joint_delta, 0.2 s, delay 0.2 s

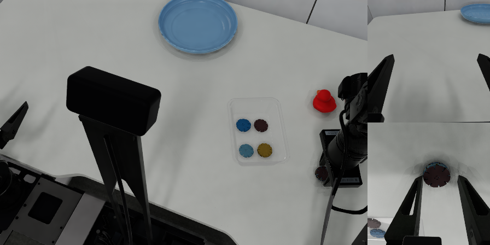R joints 8 104 -63 48 1 75, 253 -291 21, -1 1 -100, -92 -39 0, 41. L joints 0 1 -1 0 -2 3, 123 325 116, 100 -3 -3, -3 -100 -6, 97. Camera -92 -132 690, 45 18 -87, 37 -93 0

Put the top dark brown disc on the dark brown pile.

R502503502490500502494
